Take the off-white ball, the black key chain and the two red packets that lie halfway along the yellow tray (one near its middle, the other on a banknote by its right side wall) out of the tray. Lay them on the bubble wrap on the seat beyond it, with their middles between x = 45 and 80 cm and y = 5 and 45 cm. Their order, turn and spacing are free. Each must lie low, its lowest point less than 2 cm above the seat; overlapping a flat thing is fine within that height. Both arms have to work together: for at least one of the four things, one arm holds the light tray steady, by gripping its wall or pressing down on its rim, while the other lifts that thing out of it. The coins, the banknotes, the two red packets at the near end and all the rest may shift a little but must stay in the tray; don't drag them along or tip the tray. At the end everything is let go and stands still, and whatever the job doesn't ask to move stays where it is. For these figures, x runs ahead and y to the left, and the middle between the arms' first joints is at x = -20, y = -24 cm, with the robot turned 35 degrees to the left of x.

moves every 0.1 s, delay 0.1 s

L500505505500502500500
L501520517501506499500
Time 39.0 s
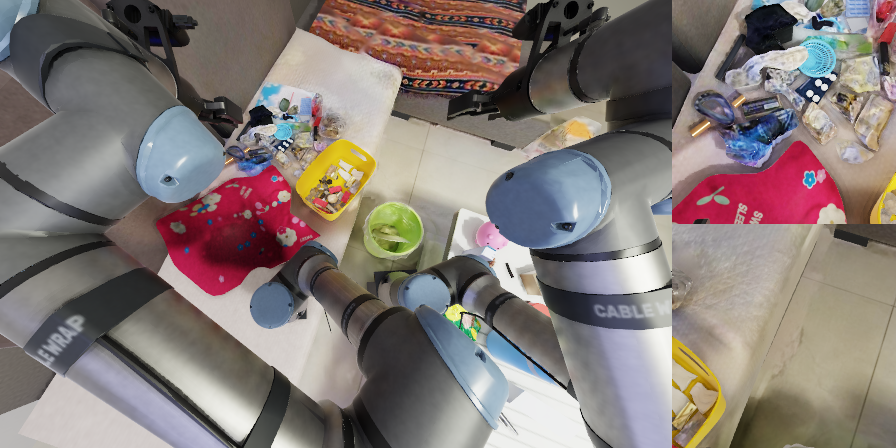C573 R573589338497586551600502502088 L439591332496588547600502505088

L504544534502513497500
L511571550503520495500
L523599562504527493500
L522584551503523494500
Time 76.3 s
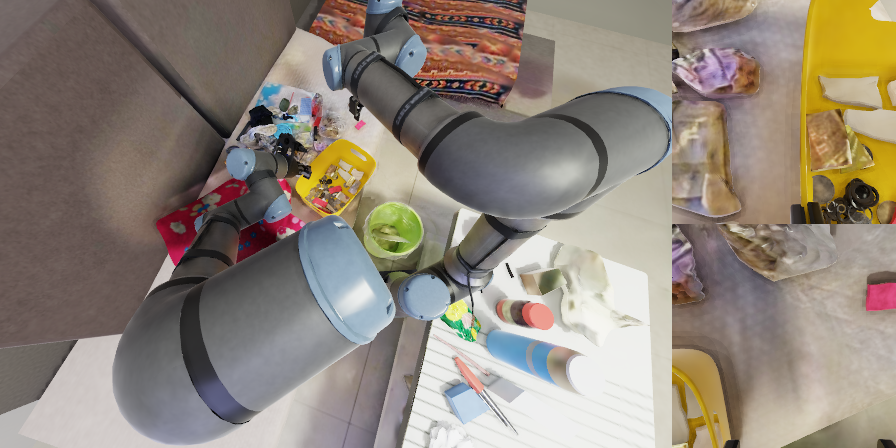C573 R529652399500600500573500568065 L479673357543578545580489441004

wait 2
R497503497500501500500
R487509487500504500500
R474519473500507500500
R460529455500512500500
R450540436500515500500
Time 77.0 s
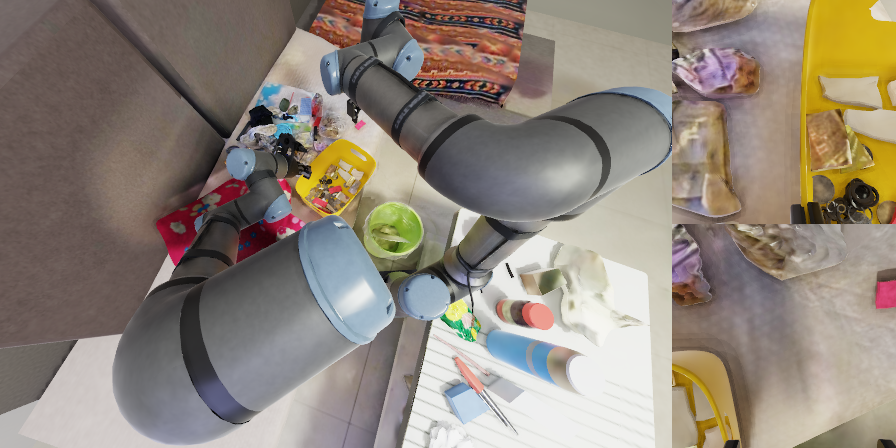C573 R526654397500600500575500566065 L479673357543578545580489441004

R445548419500519500500
R446553406501521500500
R451556399501522500500
R460554398500522500500
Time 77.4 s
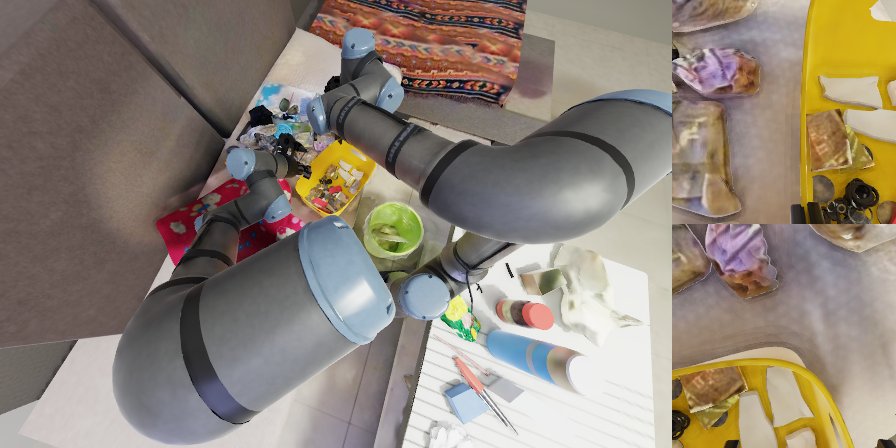C573 R514665379500600500584500554065 L479673357543578545580489441004

R471550403500520500500
R480542416500517500500
R488532436500513500500
R493521458500509500500
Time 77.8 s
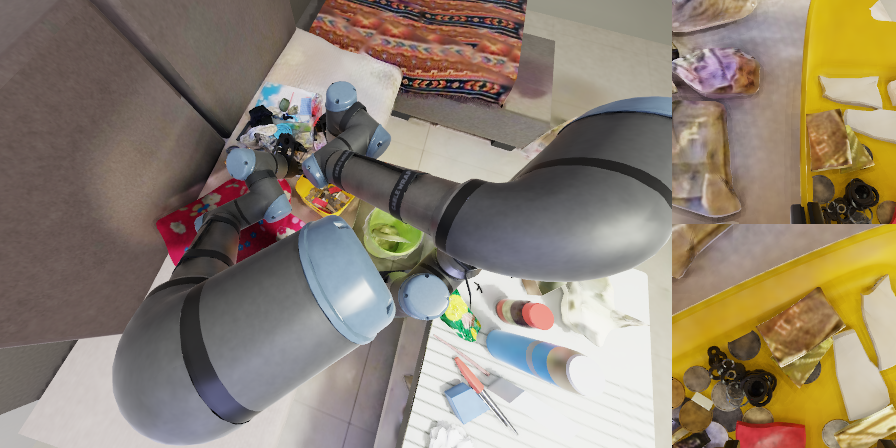C573 R505677356500600500592500539065 L479673357543578545580489441004

R497512476500505500500
R498506488
R499503494
R499501497
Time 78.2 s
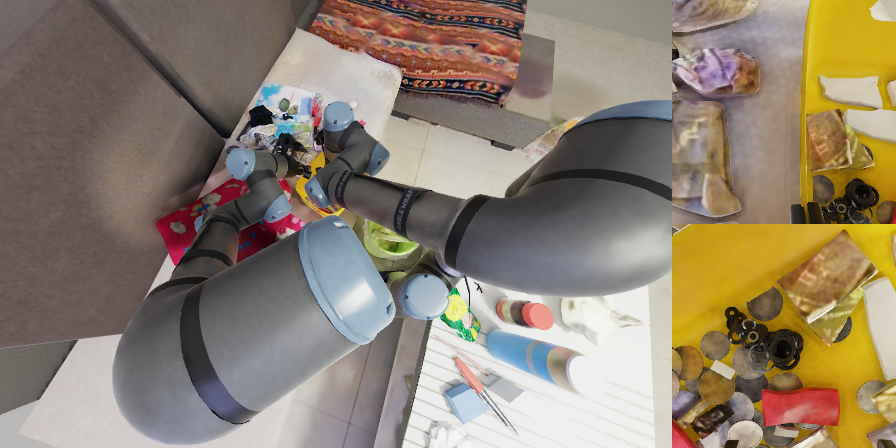C573 R504681348500600500594500534065 L479673357543578545580489441004

R500501499
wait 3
R500506501
R500512501
R500518501
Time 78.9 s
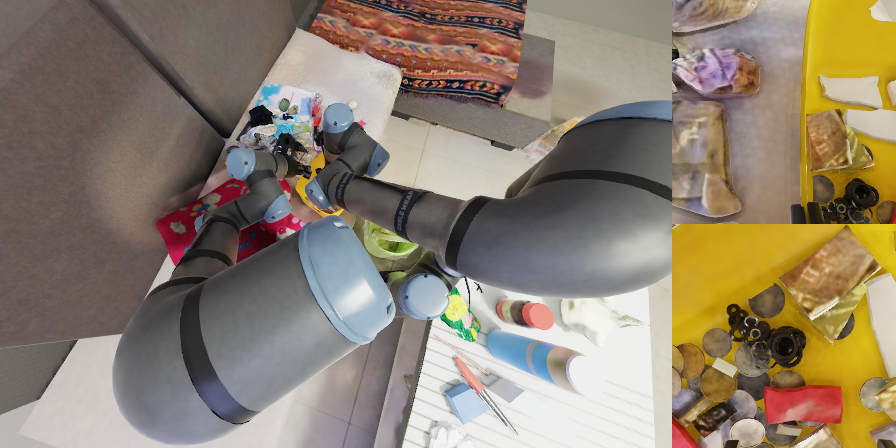C573 R504681348500600500594500534065 L479673357543578545580489441004

R501517501
R501519501
R501520501
R501522500
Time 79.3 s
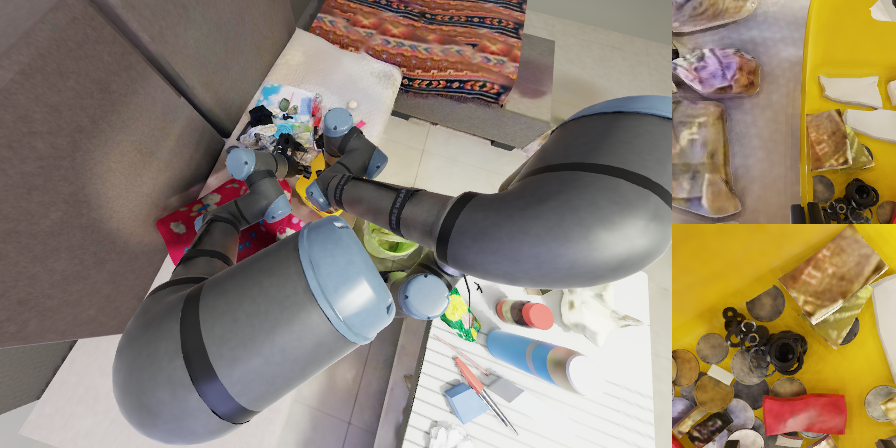C573 R504685348500600500594500534065 L479673357543578545580489441004

R501524500
R501525500
R501523500
R501523500
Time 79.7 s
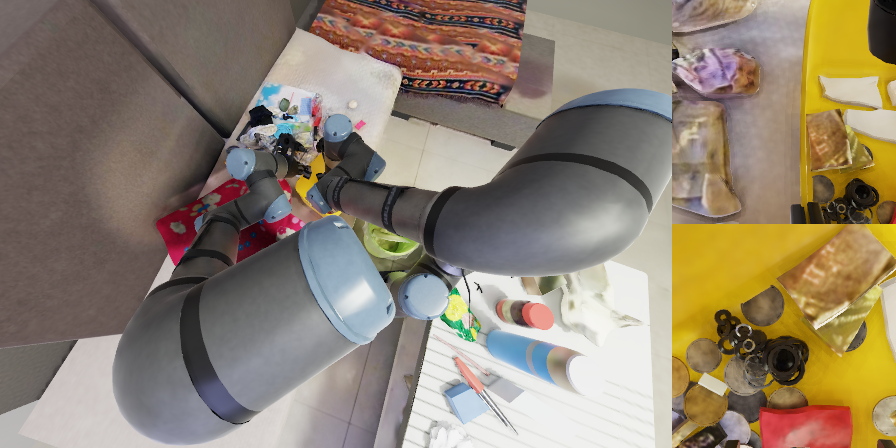C573 R504690348500600500594500534065 L479673357543578545580489441004

R501524500
R501525500
R500520500
R500516500
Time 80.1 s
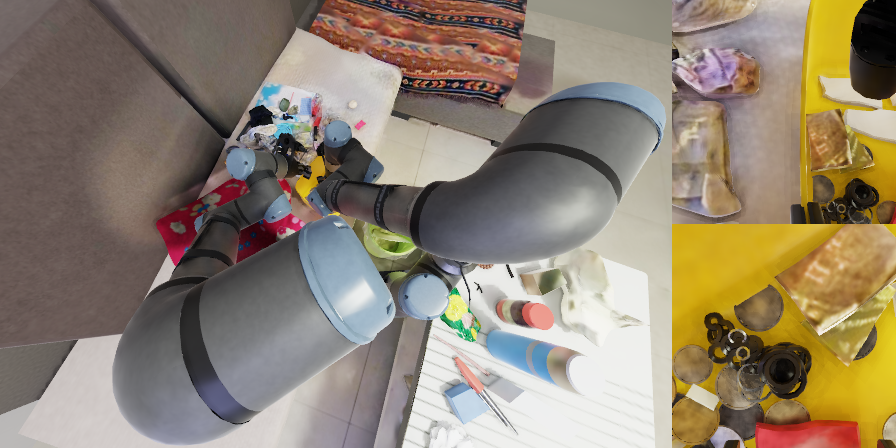C573 R504696348500600500594500534065 L479673357543578545580489441004

R500513500
R501509500
R501506500
R501504500500500500460
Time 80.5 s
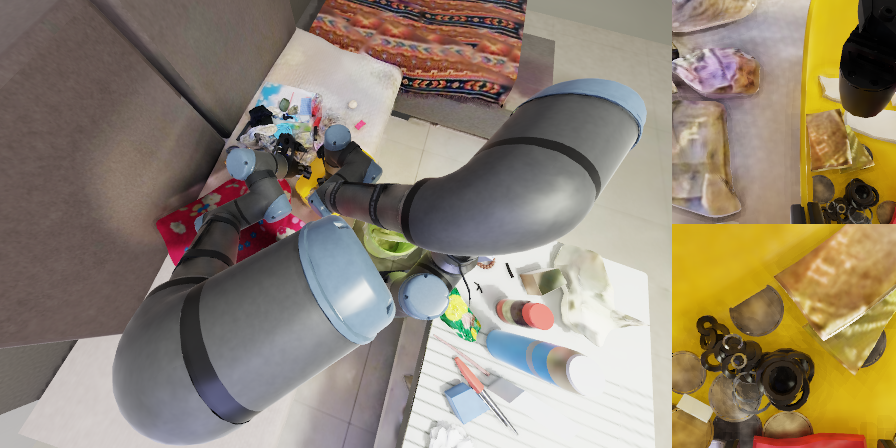C573 R504699348500600500594500534065 L479673357543578545580489441004

R501503500500500500460
R501502500500500500460
hold
R500501500500500500460
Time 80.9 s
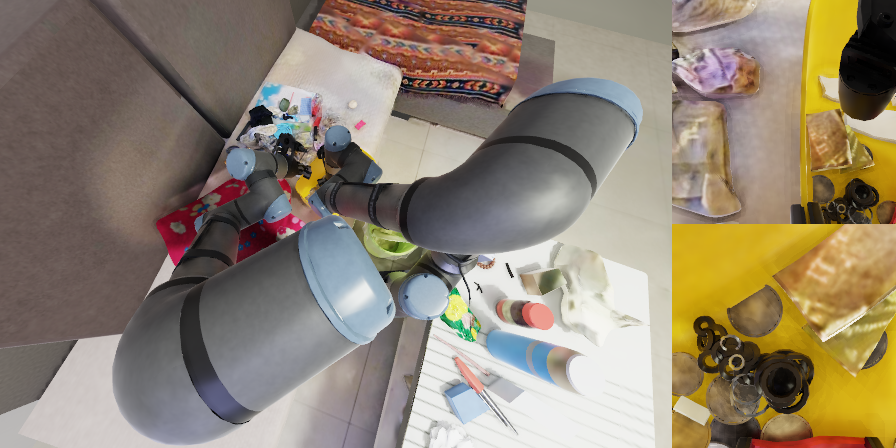C573 R504699348500600500594500534053 L479673357543578545580489441004

R500500500500500500460
R500500499500500500460
R500500499500500500460
hold
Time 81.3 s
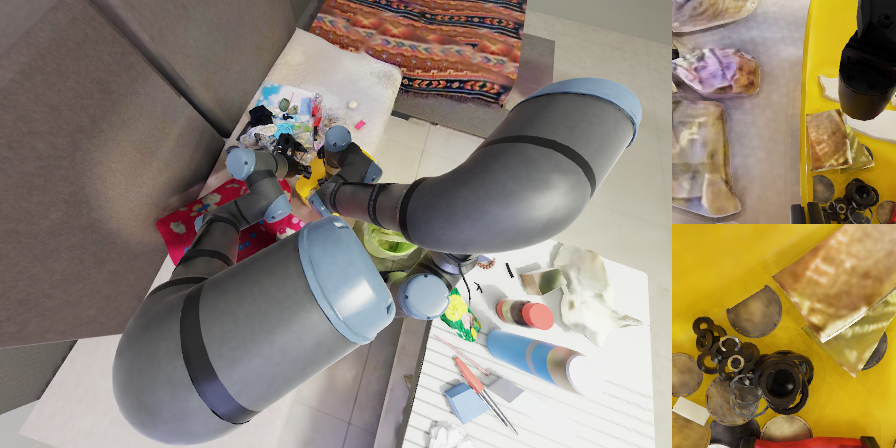C573 R504700348500600500594500534051 L479673357543578545580489441004

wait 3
R500494500
R500488500
R500471500
R499454501
R503436503500502500490
R506424506500504500490
